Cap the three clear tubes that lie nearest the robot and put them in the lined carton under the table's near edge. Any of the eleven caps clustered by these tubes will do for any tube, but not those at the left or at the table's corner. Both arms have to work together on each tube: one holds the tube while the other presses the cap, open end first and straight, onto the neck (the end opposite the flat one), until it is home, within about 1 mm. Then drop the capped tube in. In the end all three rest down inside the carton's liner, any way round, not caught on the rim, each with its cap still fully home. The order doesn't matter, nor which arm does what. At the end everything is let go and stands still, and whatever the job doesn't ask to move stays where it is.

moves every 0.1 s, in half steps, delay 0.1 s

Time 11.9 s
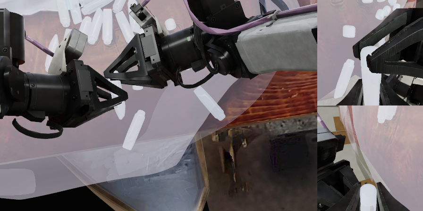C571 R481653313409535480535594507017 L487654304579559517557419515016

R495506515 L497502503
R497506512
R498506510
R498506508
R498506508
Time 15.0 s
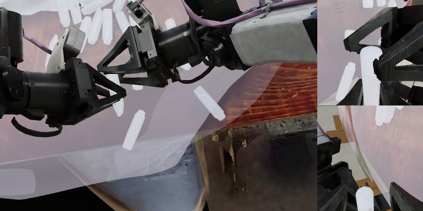C571 R480654314409535477535594505046 L486654305578559518558419515016

hold
hold
R527486506
R555478512
R578470519500502480500 L515498477494506511490
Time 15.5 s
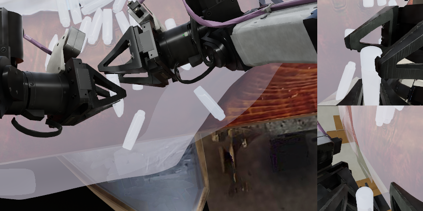C571 R483655316409536479536593504046 L486654305578559518557420515016

R586456519501502459500 L535494454489514522490
R577450515502504435500 L555496426488528545490
R574462506500506416500 L565500410490536563490
R572492491498510399500 L559516407497538579490
R567514484495512390500 L547528408503538589490
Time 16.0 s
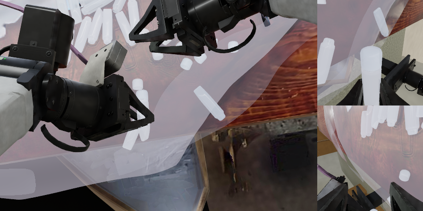C571 R495647325421560487560580504046 L499652293568573501573432504016

R552526479502508386500 L533538413510536594490
R543528483509506385500 L527536424515534598490
R539538488509508393500 L515552442519528590490
R543540489507508401500 L501572457521522582490
R547528490507510422500 L480584481521510562490
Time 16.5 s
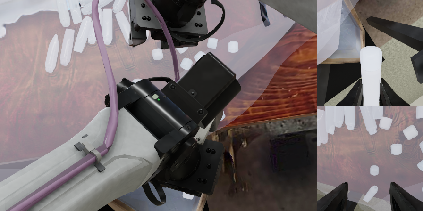C571 R496650324469595495595531507046 L514657273524597490592474470016

R544512493507508438500 L471580500521504544490
R541500493505506460500 L474560515521500527490
R532494495502504474500 L479550514517500518490
R524492493500504482500 L483534513513498513490
R518492494499502485500 L485522511510498510490
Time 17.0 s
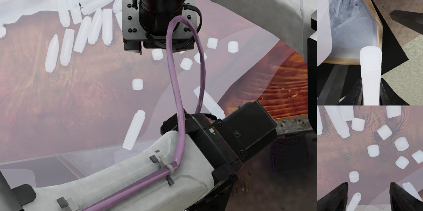C571 R500654324495600500600505505046 L513669270504600495593495464016

R512492492498502489500 L486516509508498510490
R510494492498500491500 L484516507508498510490
R508494492498500491500 L482516506508498512490
R506498493497500493500 L483514504506498511490
R503498497 L485512503504500509523
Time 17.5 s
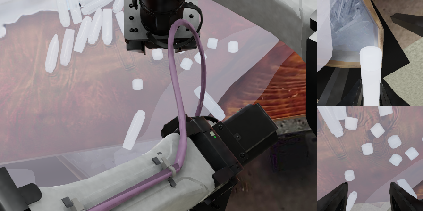C571 R501653324500600499600500504046 L513670271502600498593497464016

L489508502503500507523
L494504501501500504519
hold
hold
hold
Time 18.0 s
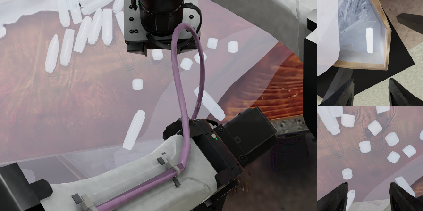C571 R502653323501600498600499504046 L511671271499600499593501464037

L500468500
L500438498
L479400504500496498500
L457372511503492495500
L405390514501486496500
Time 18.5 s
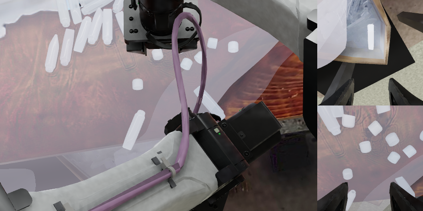C571 R501653324501600498600499504046 L510664271499600499594501465037

L364424515498480502500
L340456510495480505500
L338472503492484507500
R484516490 L348476520495480503500
R468532479 L358476539498474502500
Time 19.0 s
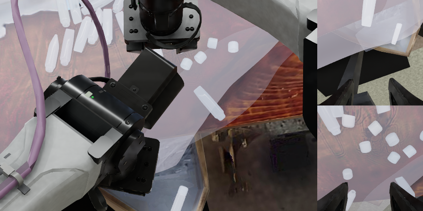C571 R501653324501600499600499503046 L481650277500600500599500487037

R452548467 L387498547498476500500
R448560458 L413516551498482500500
R463554463 L449522546500492498500
R475544474 L468518544505498497500
R488524487 L484502535511502496500
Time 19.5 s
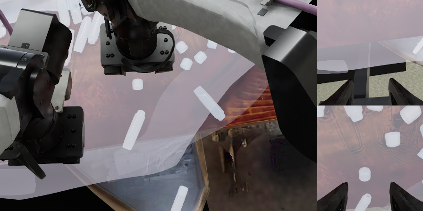C571 R493661318501600499600499506046 L464653283499600495600502505037

R495514493 L494494525511504496500
R502512492 L498492518509504498500
R504512491 L499492514507502497500
R506512491 L499492512505502497500
R506510491 L499492512505502497500
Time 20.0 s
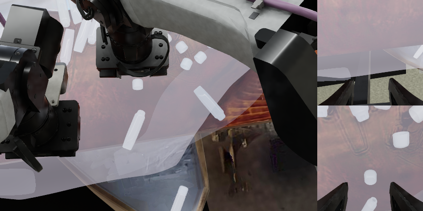C571 R491663317500600499600500503046 L462654286499600497600501505037

R503504495 L500492510
L500492510
L502494509
L503496505
L502498502
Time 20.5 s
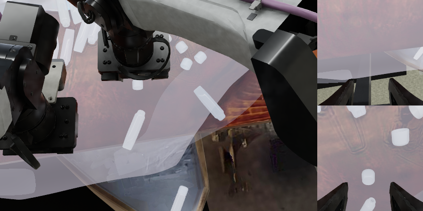C571 R492663317501600499600499504046 L462653287499600499600501504037

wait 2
R498518498500496502500
R497536495
R497544495
R494542499
R491530504
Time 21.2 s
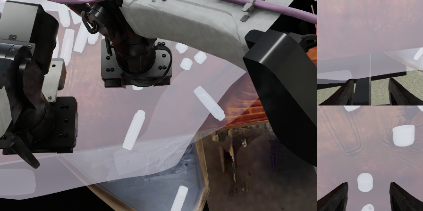C571 R493669315502600498600498504046 L462653287499600499600501504037

R491520504
R493510505
R495506503
R498504502
R498502502
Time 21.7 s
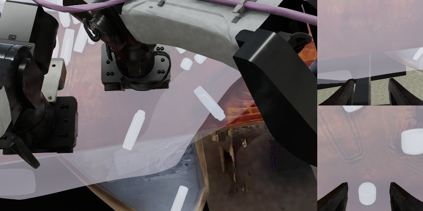C571 R492671316500600499600500504046 L462653287500600499600500504037

hold
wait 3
R498502500500496500460
R498502500500496500460
R500502500500498498476
R502502500500500498485
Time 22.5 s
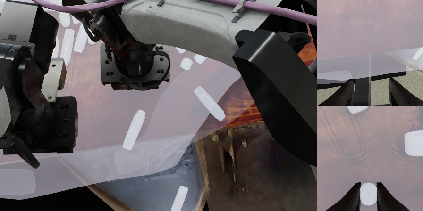C571 R491671316500600499600500505017 L462653287500600499600500504037

R500502500500500498485
R500502500500500498485
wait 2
R502472502
R501444504
R499430514489502524490
R497424524479502551490
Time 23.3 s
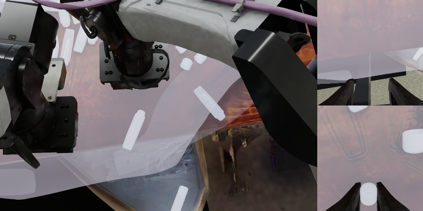C571 R491669316501600498600500506017 L462653287500600499600500504037

R497428532471502576490
R495424542471502594490
R479424540481496606490 L529506506500512500500
R463424537489490614490 L559514513500526500500
R457418540501486619490 L601528524500544500500
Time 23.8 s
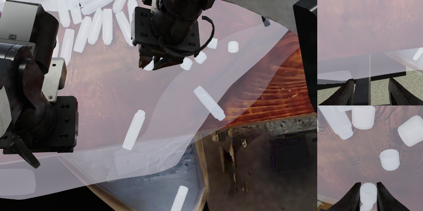C571 R495665322462590479592538495017 L463653288500600500600500502037

R455408545510484623490 L629542530498554502500
R459406546518484614490 L620550530498548502500
R465414539522486603490 L604550529500536500500
R473430529521488580490 L573540522502522500500
R481444520519490564490 L554532516500516500500
